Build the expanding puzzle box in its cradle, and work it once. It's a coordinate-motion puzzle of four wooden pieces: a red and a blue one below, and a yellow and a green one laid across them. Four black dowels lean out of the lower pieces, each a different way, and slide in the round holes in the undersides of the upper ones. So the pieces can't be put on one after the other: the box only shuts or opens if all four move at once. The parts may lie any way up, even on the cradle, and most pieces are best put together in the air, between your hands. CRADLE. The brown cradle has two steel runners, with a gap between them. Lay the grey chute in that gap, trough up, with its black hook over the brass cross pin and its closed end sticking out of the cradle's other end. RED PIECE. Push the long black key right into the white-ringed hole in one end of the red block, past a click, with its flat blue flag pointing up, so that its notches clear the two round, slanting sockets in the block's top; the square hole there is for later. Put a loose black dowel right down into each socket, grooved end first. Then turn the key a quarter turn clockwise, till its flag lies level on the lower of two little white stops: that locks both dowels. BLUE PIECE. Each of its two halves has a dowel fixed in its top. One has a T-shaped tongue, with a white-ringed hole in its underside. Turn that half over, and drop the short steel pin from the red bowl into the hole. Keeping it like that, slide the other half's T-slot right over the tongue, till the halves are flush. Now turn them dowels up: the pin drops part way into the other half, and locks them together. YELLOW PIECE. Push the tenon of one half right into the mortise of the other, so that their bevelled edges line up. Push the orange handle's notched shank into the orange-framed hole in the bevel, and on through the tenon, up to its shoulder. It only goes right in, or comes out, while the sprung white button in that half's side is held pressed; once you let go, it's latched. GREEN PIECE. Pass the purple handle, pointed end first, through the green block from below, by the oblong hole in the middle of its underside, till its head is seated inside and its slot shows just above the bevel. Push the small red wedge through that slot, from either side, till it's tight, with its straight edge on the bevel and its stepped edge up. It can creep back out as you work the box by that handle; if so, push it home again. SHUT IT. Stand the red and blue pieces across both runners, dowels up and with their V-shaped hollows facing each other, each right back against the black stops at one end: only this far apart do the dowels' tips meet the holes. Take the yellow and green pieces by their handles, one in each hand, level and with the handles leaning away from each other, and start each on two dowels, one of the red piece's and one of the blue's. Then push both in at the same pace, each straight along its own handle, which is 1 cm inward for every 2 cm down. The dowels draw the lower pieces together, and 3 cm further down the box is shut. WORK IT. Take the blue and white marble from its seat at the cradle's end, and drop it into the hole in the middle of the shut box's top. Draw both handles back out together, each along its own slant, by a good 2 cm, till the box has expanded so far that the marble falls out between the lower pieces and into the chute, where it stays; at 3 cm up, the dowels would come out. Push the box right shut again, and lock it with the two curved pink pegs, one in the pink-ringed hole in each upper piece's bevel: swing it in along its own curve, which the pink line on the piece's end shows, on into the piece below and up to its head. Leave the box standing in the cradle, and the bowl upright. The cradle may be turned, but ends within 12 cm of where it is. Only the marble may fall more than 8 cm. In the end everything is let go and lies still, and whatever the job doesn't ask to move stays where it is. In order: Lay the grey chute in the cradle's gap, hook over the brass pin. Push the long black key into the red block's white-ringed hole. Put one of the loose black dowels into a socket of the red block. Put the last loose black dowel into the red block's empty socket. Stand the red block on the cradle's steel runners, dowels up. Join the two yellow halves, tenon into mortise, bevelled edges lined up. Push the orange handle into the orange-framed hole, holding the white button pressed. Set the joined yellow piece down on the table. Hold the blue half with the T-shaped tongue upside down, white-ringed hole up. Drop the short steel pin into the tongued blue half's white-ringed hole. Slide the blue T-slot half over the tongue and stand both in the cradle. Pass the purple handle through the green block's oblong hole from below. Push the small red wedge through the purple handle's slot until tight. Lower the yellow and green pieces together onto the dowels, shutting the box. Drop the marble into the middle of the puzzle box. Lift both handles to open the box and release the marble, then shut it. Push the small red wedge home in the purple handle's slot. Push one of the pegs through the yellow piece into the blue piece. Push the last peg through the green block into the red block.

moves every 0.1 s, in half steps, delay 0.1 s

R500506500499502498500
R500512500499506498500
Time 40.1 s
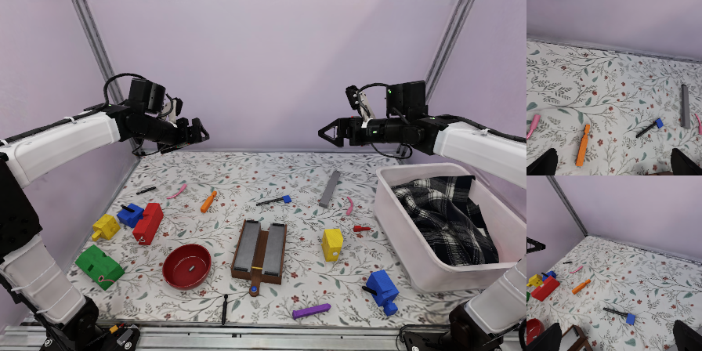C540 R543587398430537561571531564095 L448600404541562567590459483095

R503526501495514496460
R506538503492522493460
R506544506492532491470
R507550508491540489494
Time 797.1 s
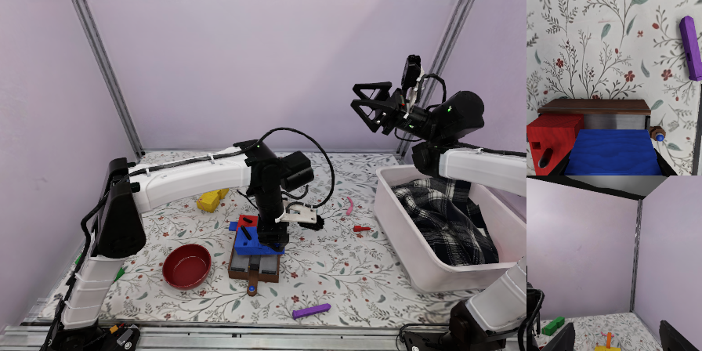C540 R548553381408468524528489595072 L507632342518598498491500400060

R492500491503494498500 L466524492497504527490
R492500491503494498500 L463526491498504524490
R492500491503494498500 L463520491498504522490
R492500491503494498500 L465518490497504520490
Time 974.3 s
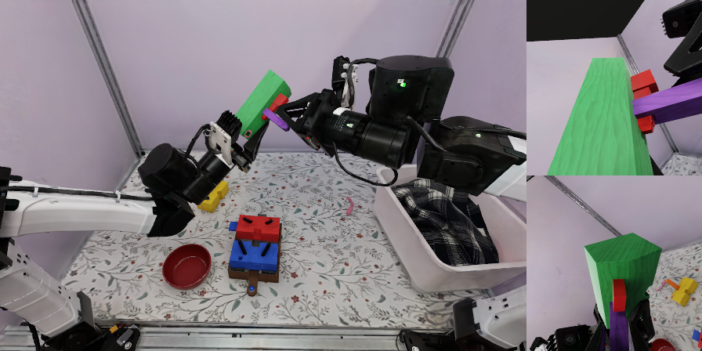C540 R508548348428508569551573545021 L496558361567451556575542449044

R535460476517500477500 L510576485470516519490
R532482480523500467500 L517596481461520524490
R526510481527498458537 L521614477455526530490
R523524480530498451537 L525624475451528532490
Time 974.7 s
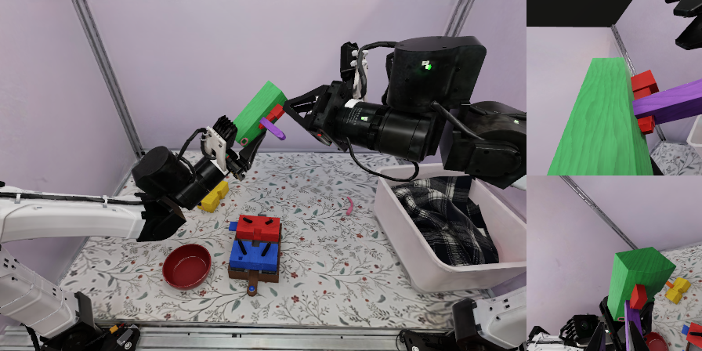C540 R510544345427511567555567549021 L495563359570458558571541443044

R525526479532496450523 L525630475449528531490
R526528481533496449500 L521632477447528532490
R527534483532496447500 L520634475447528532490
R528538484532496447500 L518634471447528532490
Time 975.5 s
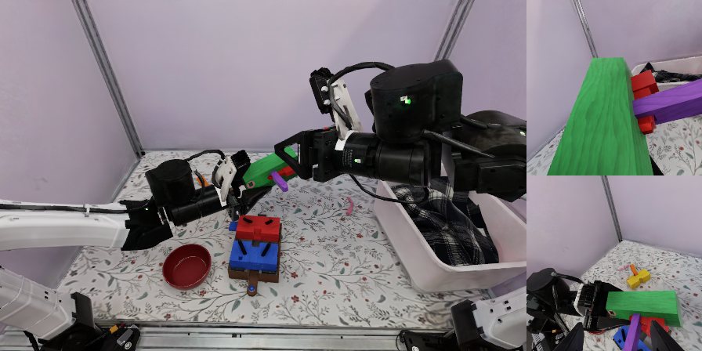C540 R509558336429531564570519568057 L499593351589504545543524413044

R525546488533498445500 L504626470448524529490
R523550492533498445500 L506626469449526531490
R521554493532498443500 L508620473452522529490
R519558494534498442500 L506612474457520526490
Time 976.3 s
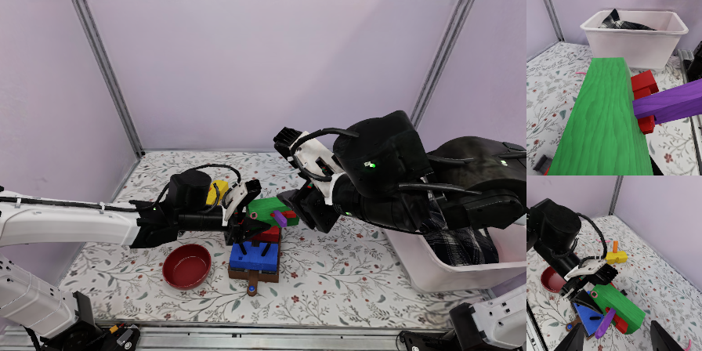C540 R509572328440546566560471575057 L499616344591534523525499403044

R521554497534498442500 L505520497490504503490
R520552495534498442500 L504516500492502502490
R523552496536498441500 L505516502493502504490
R523552496536496441500 L505516502493502504490
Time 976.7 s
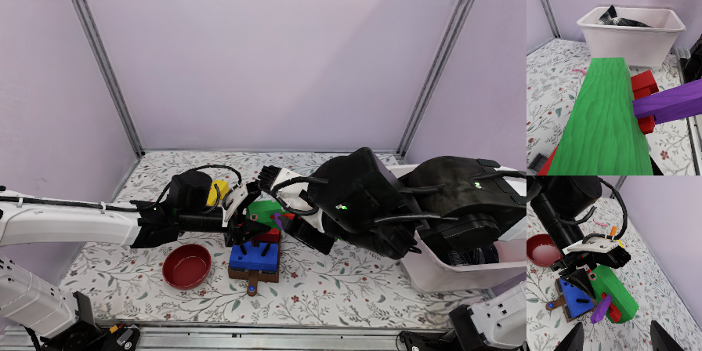C540 R509581325448551568546449573057 L499618344591535521524497403044

R524548498536496441500 L505516502493502504490
R524546498537498443500 L505516502493502504490
R524544498537498443500 L505516502493502504490
R523544501536498446500 L505516502493502504490
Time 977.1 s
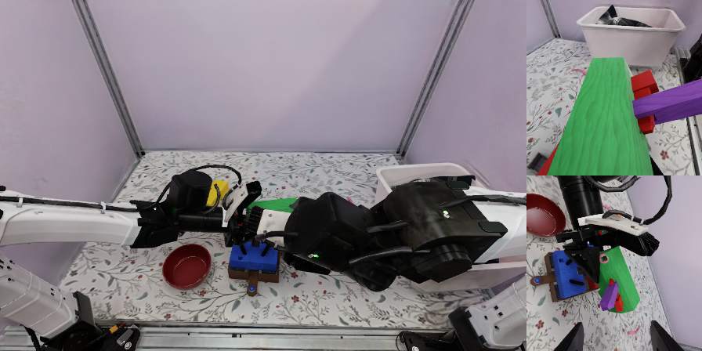C540 R509591321459555573523429567057 L499618344591536521523497403044

R524528507529500458500 L504512503495502503490
R522522520526502465500 L504502503
R521516525523502471500 L504492503
R517514527522502474500 L504488503
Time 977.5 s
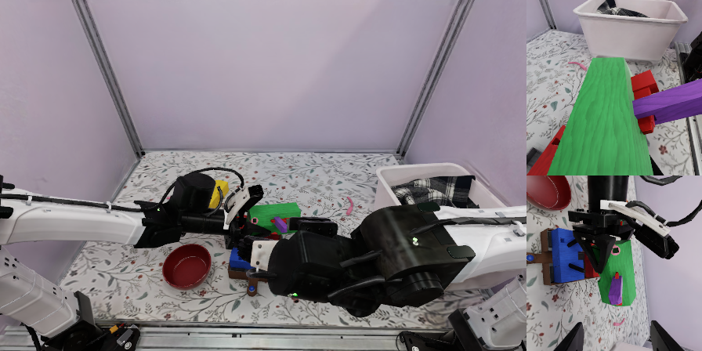C540 R509597319466555576507421561057 L499621344590539519523495403044

R515516531520504478500 L504488503
R510510531518504483500 L504488503
R509504532516504488500 L504490503
R507500533517506493500 L504490503
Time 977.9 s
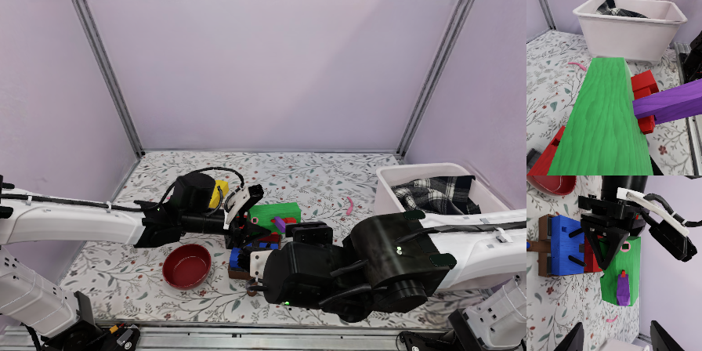C540 R510601320469556577497418558057 L500621343590539519523494403044

R505498534516506496500 L504490503
R505496534514506497500 L504490503
R506494531512506498500 L504490503
R506490527512508498500 L503490501
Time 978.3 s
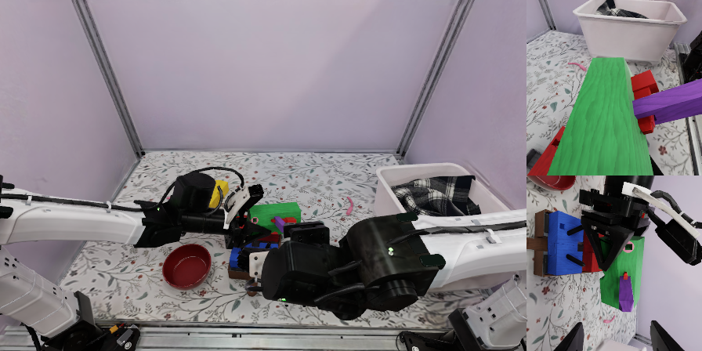C540 R509603322470555578495417556057 L500621344590538519523495403044

R507488521511506499500 L501492502
R509488520511506499500
R509486520512506500500
R509486520512508500500
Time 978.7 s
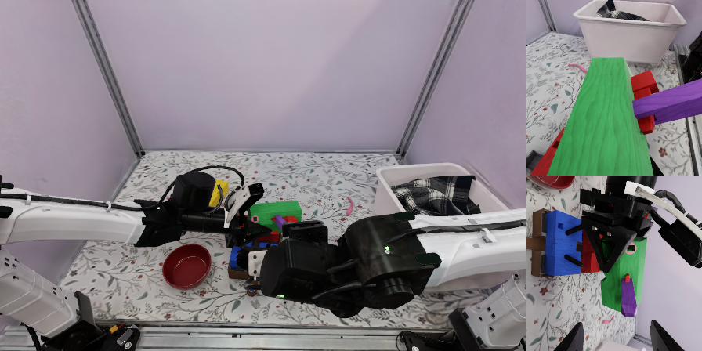C540 R509603322470555578495417556057 L500620344591538519523495403044

R511488519511508499500
R511486519511508499500
R511486519511508499500
R511486519511508499500
R511486519511508499500
R511486519511508499500
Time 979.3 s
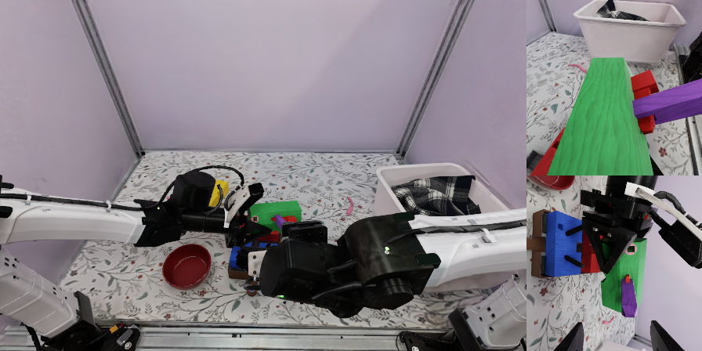C540 R509603322470554578495417556057 L500620344591538519523495403044

R510488517509506500500
R508490514507506501500
R505492509
R505496504
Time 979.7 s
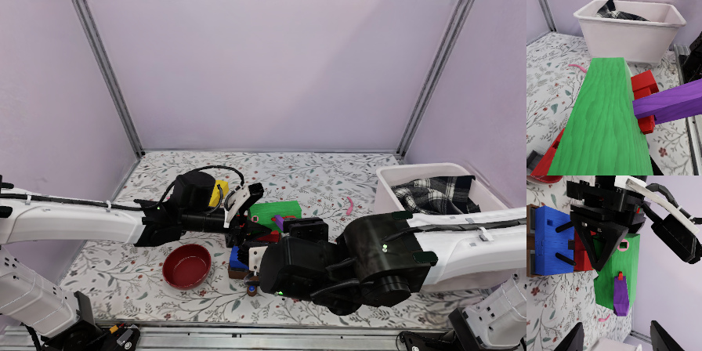C540 R510602324473552581496415553057 L500620344591538519523495403044

R504496503
R503498501
R503498501
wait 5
L500500500
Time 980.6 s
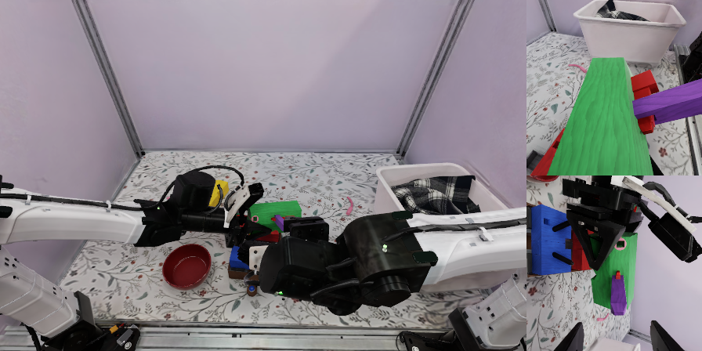C540 R510602325473551582497415552057 L500620344591538519523495403044

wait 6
R501498502
R498494505501502502500
R498492508
R499494507
R498494505
R497494504
R497494502
R497494502
R497494502
R497494502
R497494502
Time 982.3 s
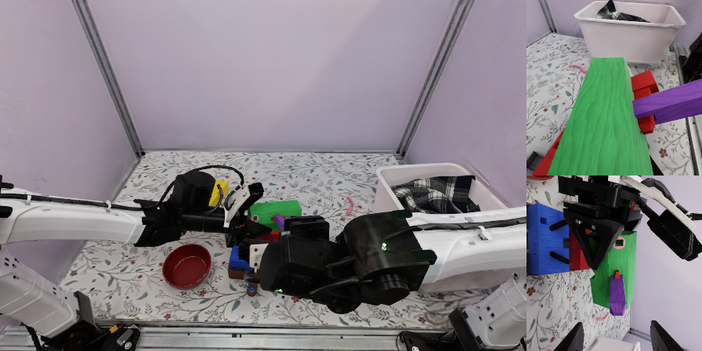C540 R510602325474550582497414552057 L500620344591537519523495403044

R497494502
R497494502
R497494502
R496494500
R496494500
R496494500
R496496500
R497496499
R497496499
R497496499
R497496499
R497496499
R497496499
R497496499
R497496499
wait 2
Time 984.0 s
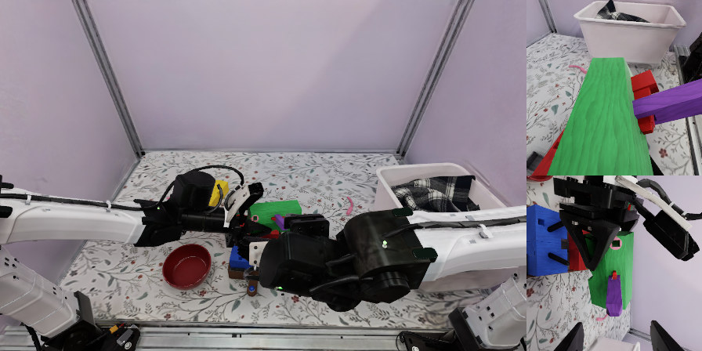C540 R510601326473550582498414552057 L500620344591537519523495403044

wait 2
R497504502
R497506506
R494512515502500499500
R491518521
R491526528502498499500
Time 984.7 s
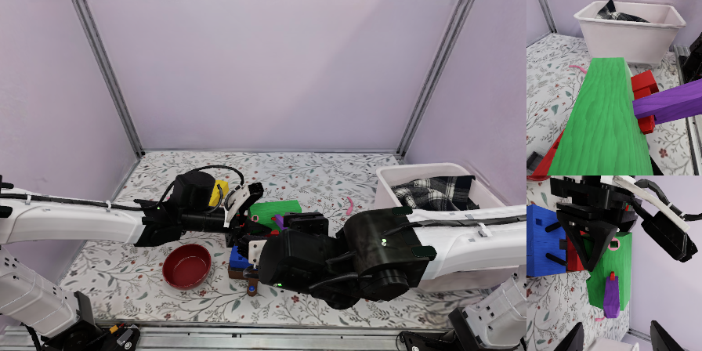C540 R510601326473550583498414551057 L500620344591537519523495403044

R489534529
R491538521502496495500
R489532518
R488532511
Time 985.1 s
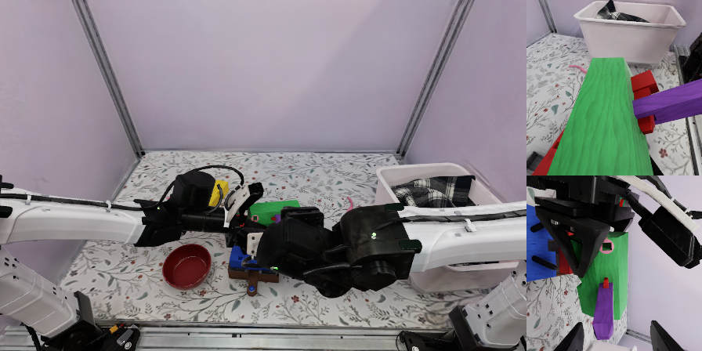C540 R509602332475548584499413549057 L500620344591537519523495403044

R489534513
R492532511496496497500
R491536509494496497500
R491538508494496497500
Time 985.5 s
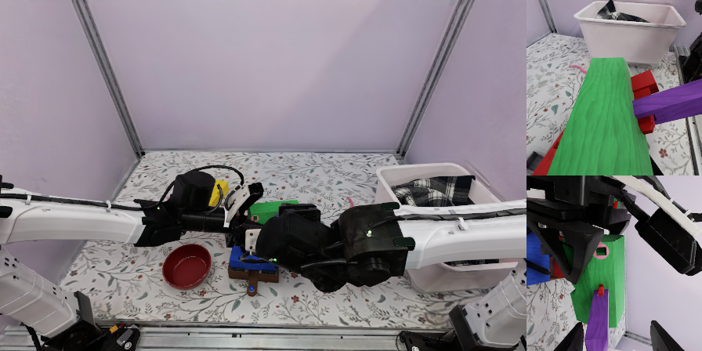C540 R508602334474546585499412548057 L500620344591537519523495403044

R490538506494496497500
R490540503494494497500
R491540500493494495500
R494538497493494495500
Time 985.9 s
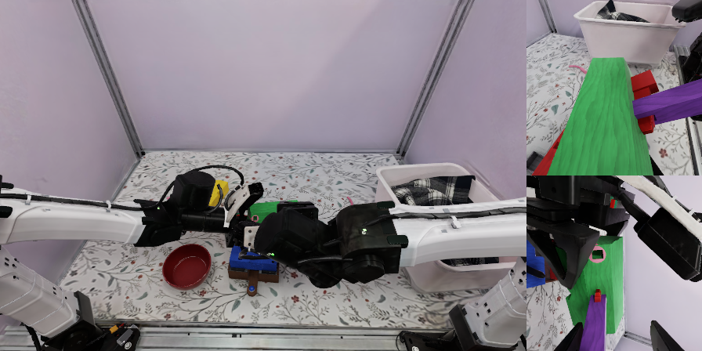C540 R508603336475546585499412547057 L500620344591537519523495403044

R493534495492494498500
R494532494492494498500
R494532494492494498500
R496534493491494496500
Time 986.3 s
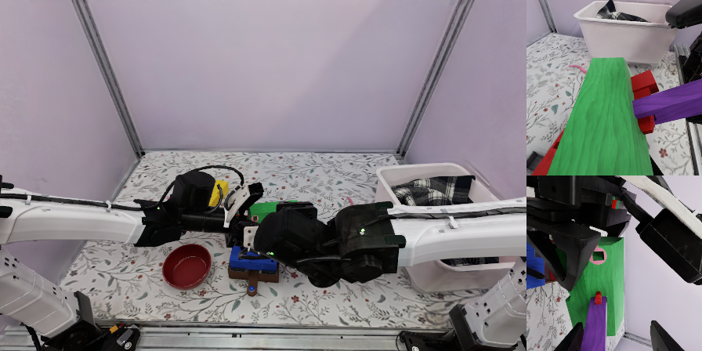C540 R507603337475546585499412547057 L500620344591537519523495403044

R496534493491494496500
R496534493491494496500
R496532493492496498500
R497532495492496498500
R497532495494496497500
R496532493494496497500
R496532493492496498500
R497532495492496498500
R497532495492496498500
R497532495494496497500
R496532493492496498500
R496532493492496498500
R499532494494496497500
R498532492494496497500
R496532493492496498500
R496532493492496498500
R496532493492496498500
R496532493494496497500
R496532493494496497500
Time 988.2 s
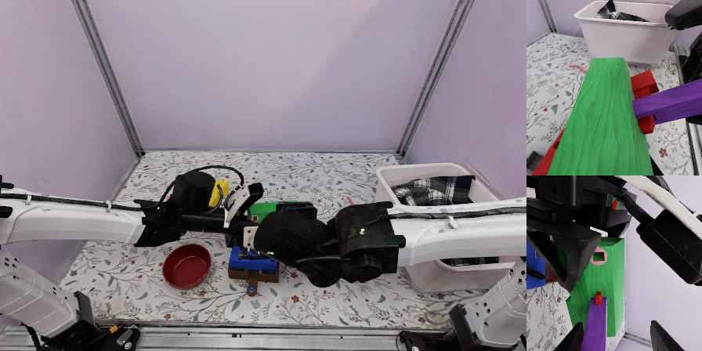C540 R507603337474546585499412547057 L500620344591537519523495403044

R497530495494496497500
R497524495493496499500
R498520488493496499500
R500516479495494498500
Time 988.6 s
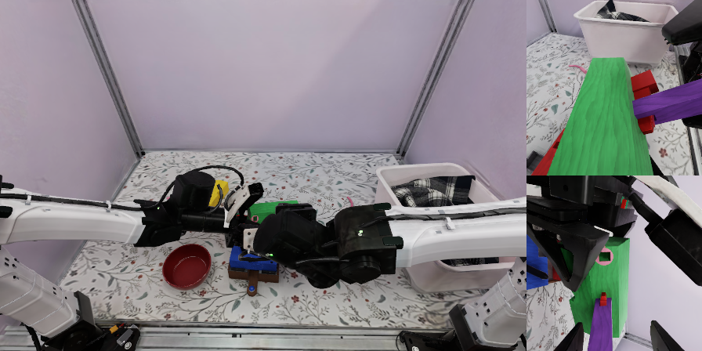C540 R507605337474547585498412548057 L500620344591537519523495403044

R504508466495496498500
R509502458495496498500
R511498457495496498500
R514490463
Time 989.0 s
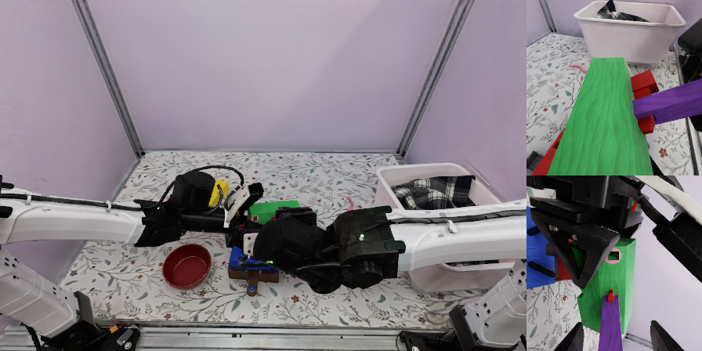C540 R507606334474548584496413549057 L500620344591537519523495403044

R514482472
R513476474
R513472474
R514472476
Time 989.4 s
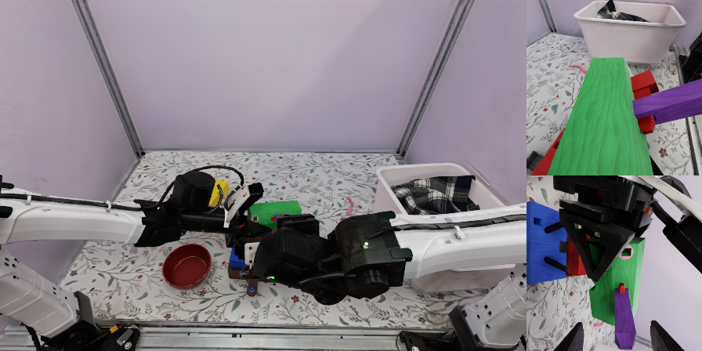C540 R508606330473550583494414550057 L500620344591537519523495403044

R515472478
R515472478
R514474483
R512474489
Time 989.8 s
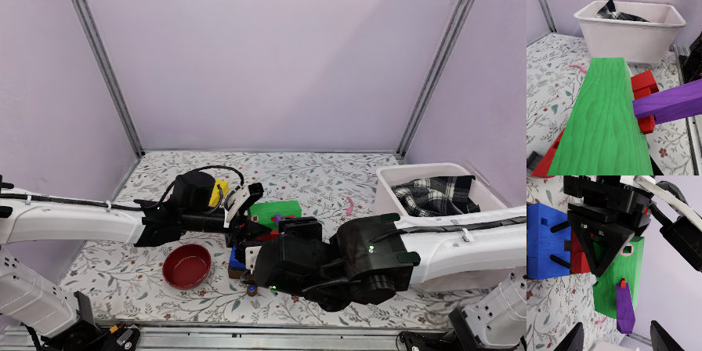C540 R508605327473550582494414551057 L500620344591537519523495403044

R512478493
R510478494
R509478495
R509478495
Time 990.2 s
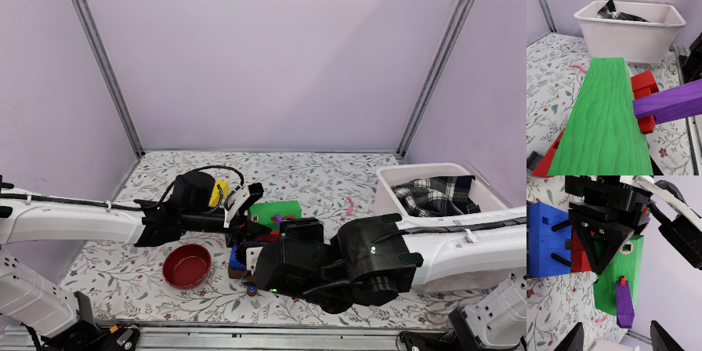C540 R509605326474550582494414551057 L500620344591537519523495403044

R508478493
R508478493
R508478493
R508478493
R506478494
R506480494
R506482499
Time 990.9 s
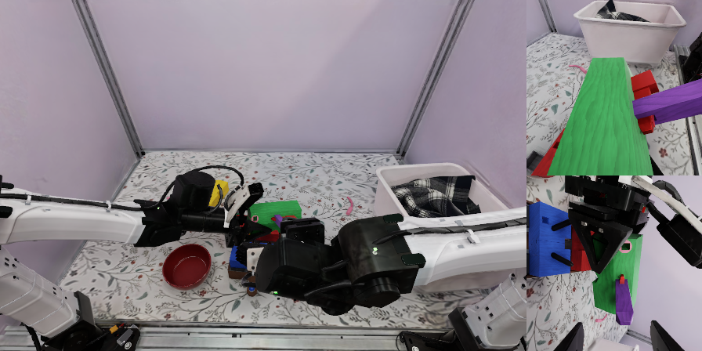C540 R509604326474550583495414551057 L500620344591537519523495403044

R506488499
R504490500
R504492500
R503492498
R503490498
R503492498
R504492500
R503492498
R503490498
R503492498
R503492498
R503492498
R502490499
R503492505499502503486
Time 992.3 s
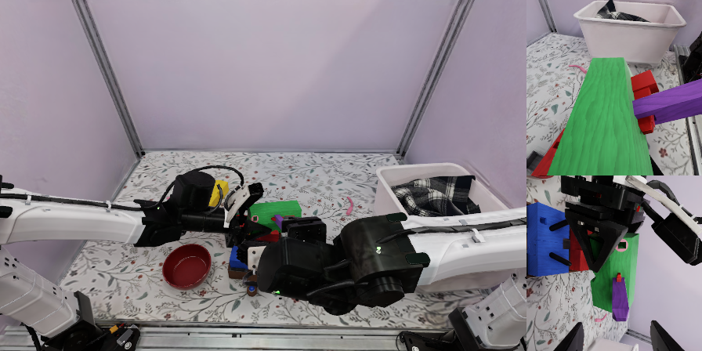C540 R509603326474549583496414550057 L500620344591537519523495403044

R503494510499502503486
R499498519499502503491
R497504527
R493508536
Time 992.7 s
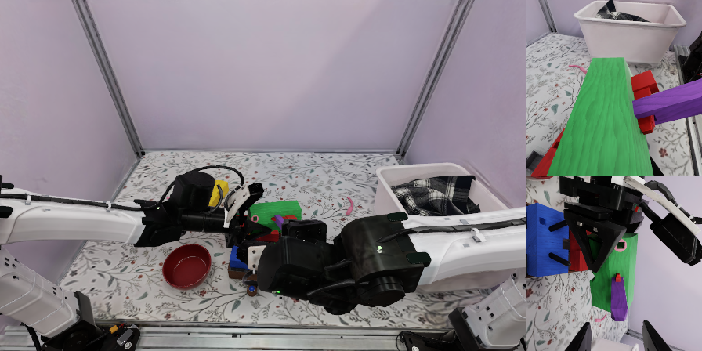C540 R509603326474549583496414550044 L500620344591537519523495403044

R491514537
R491518528
R491524521
R489526518
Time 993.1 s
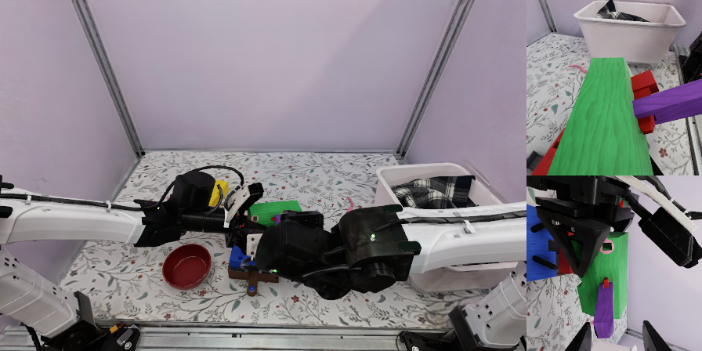C540 R509602331475548584499413549044 L500620344591537519523495403044

R489528518496496500500
R490528515496496500500
R489530513495494498500
R489532513495494498500
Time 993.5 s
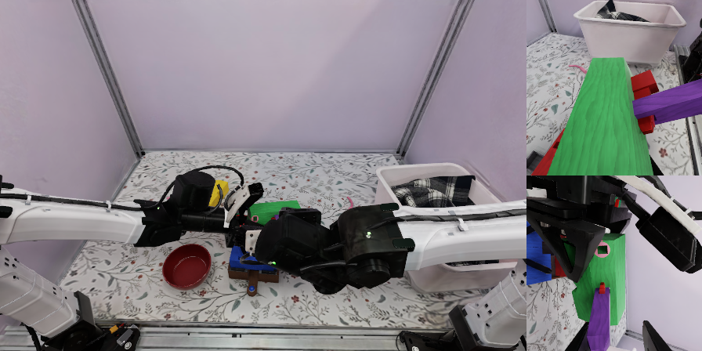C540 R508602334475547585500412548044 L500620344591537519523495403044

R491530512494494497500
R491530509495494498500
R492528507494494497500
R493528504494496497500
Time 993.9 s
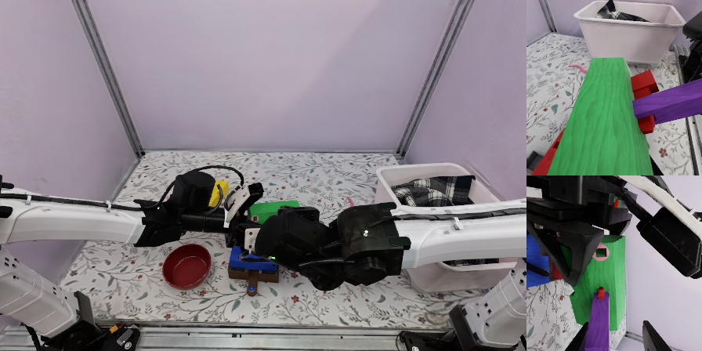C540 R508603335474546585500412548044 L500620344591537519523495403044

R493526504494496497500
R495526503495496498500
R495526503495496498500
R495526503495496498500
R495526503494496497500
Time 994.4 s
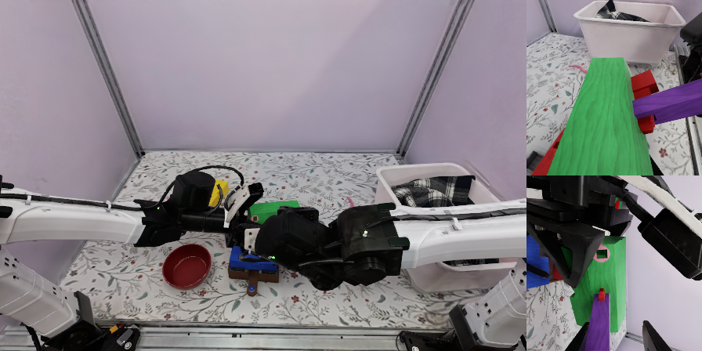C540 R508603335474546585500412548044 L500620344591537519523495403044

R495526503494496497500
R497522502495496496500
R496520500495496496500
R497520502496496497500
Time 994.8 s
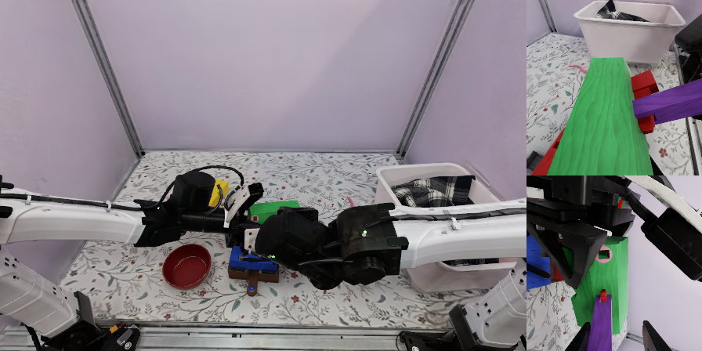C540 R507604336474547584500413548044 L500620344591537519523495403044

R496520500496496497500
R497520502496496497500
R497518502
R497518502
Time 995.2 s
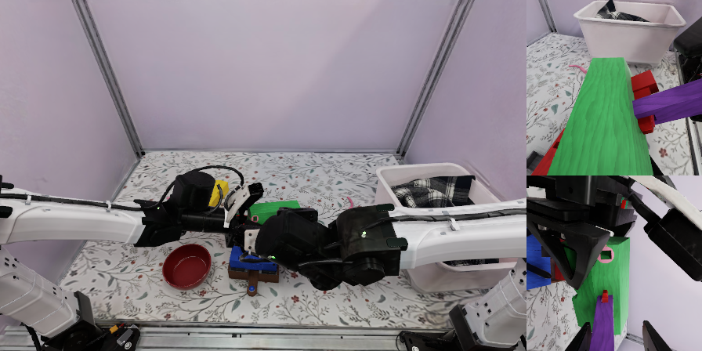C540 R507604336474547584499412548044 L500620344591537519523495403044

R498518501
R498516501
R498514501
R497508499
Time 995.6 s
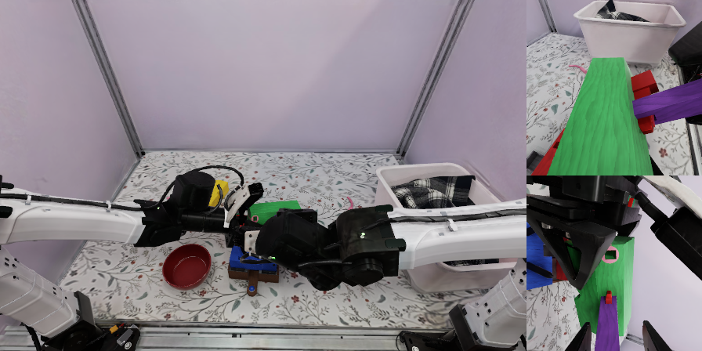C540 R507606336473547584498413549044 L500620344591537519523495403044

R497508499
R498508501
R498508501
R498508501
R497508499
R497508499
R498508501
R498508501497500499490
R498510501497500499490
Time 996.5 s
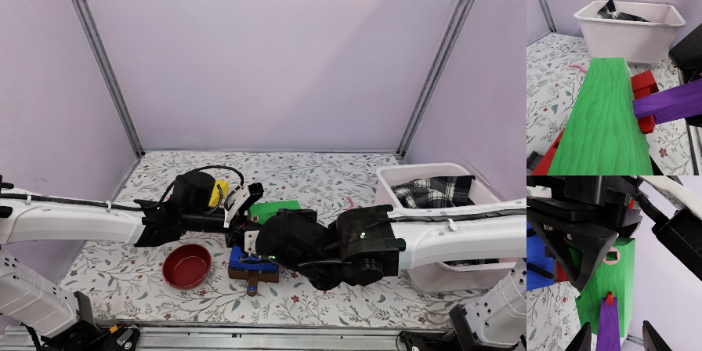C540 R507606336473548584498413549043 L500620344591537519523495403044

R497512499497500499493
R496514500
R496516500
R494520501
R494520501
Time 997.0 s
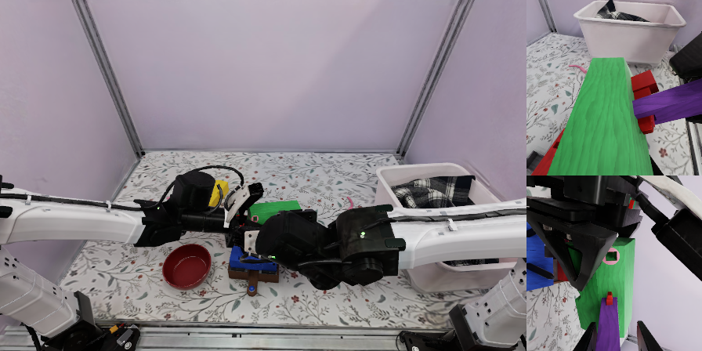C540 R507606336473548584498413549035 L500620344591537519523495403044

R494522501
R496520500
R496520500
R497520502
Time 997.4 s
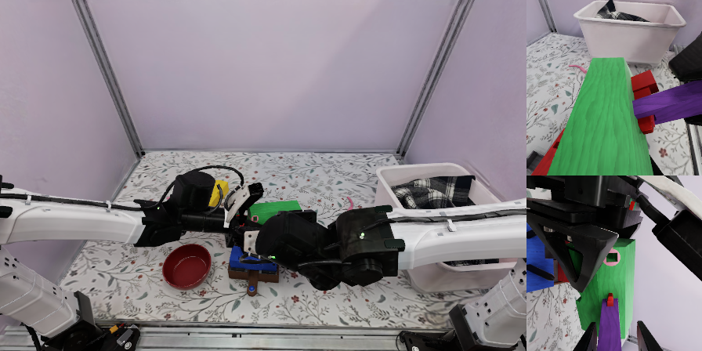C540 R507606336473548584499413549035 L500620344591537519523495403044

R496518500
R497518502
R496518500
R496518500
R496518500
R496518500
R496518500
R496518500
R498514501
R498508501
hold
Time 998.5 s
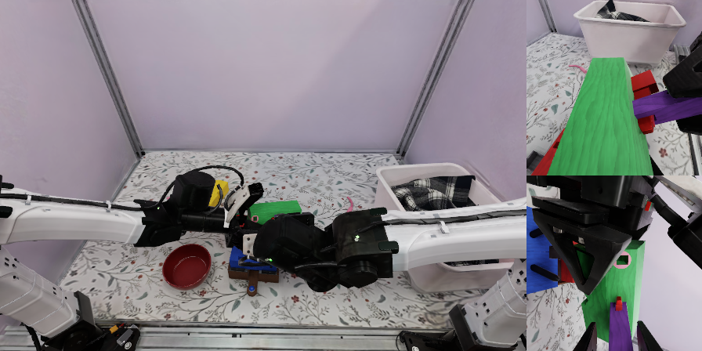C540 R506608336473549583497413550035 L500620344591538519523495403044

hold
hold
R500498500500500500465
R500498500500500500465
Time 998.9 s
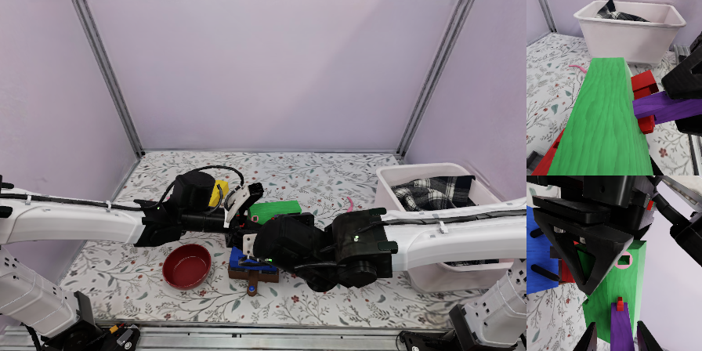C540 R506608336473549583497414550027 L500620344591538519523495403044

R500498500500500500481
R502500499500500500485 L501496502
R502500499500500500485 L501496502
R502500499500500500485 L502496499
L501496502
L501496502
L503496501
L502496499
L501496502
L501496502
L501496502
L503496501
L503496501
L503496501
L503496501
L503494501
L503494501
L501496502
L501496502
L503496501
L503496501
L501494502
L501496502
L501494502
L503494501
L503496501
L503496501
L503496501
L503494501
L501496502499500498515
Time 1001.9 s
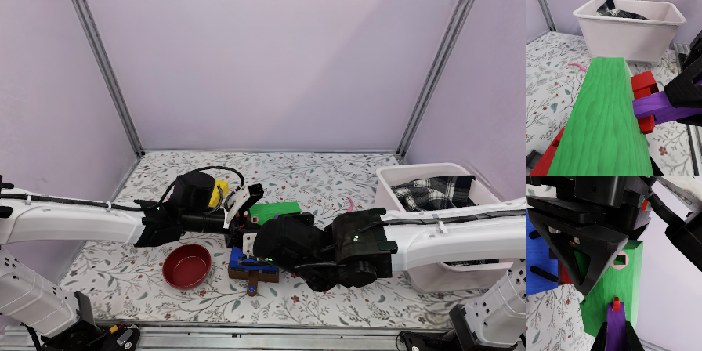C540 R506609336473549583498414550015 L500620344590538519522495403044

L501496502499500498515
L503494501499500498515
R497490502 L499504498
R490480503504500507490 L495512496497500506500
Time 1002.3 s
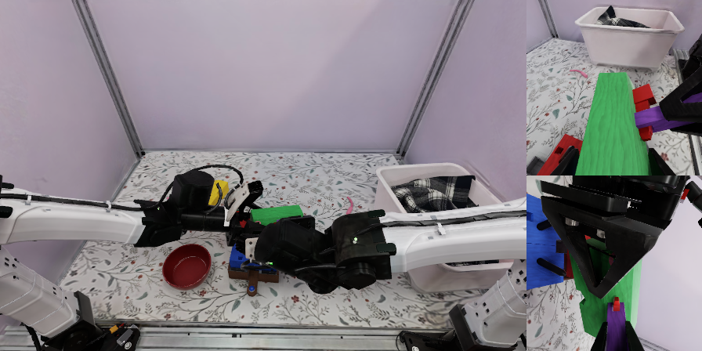C540 R508611335475551582494414552015 L501618344592535520522496403058

R489480504504500507490 L495516496495500507500
R489480504504500507490 L495518496495500507500
R489480504504500507490 L495518496495500507500
R489478504505500509490 L493518495495500507500
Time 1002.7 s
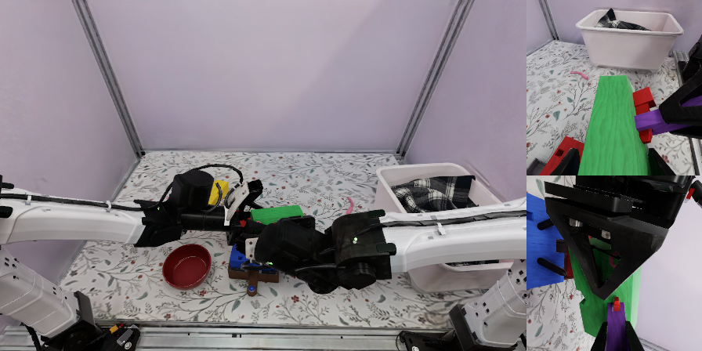C540 R508611335475551582494415552015 L501618344592534520522496403058

R489478504505500509490 L493520495494500510500
R490480503504500507490 L493522495494500510500
R490480503504500507490 L493522495494500510500
R490480503505500509490 L493522495494500510500
R490480503503500510490 L493522495494500510500
R489480504503502510490 L493522495494500510500
R489480504504502507490 L493522495494500510500
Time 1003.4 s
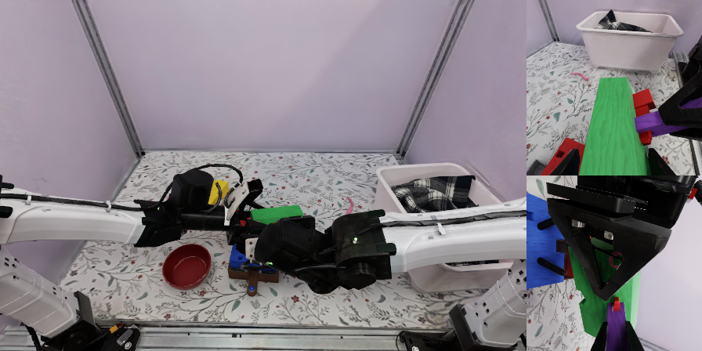C540 R508611335475551582494414552015 L501617344592533520522496403058

R490480503504500507490 L493520495494500510500
R490480503502500508490 L495514496497500506500
R489480504503502510490 L497506499
R489480504503500510490
